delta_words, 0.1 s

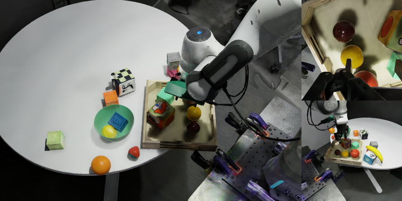R 134 968 655, 0 100 0, -91 -1 41, 70. Camera 1110, 0 83 56, 100 0 0

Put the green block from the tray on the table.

R left 29 down 12 away 37 cw 4 open 1
